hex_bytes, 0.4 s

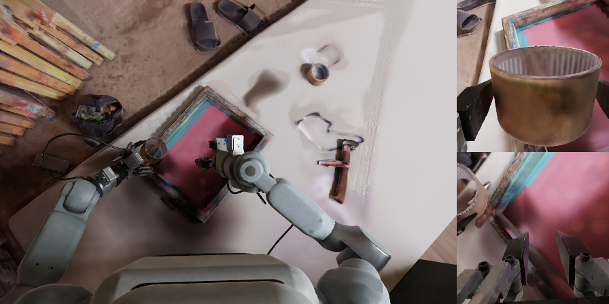R -21 989 216, -48 84 25, 88 45 15, 28. L -185 1014 260, 59 52 62, 62 20 -76, 83. Camera 1181, 8 97 25, 100 -8 0

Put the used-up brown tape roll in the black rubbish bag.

7DECE46637806AB4EFA676943D86A397550B4E754B
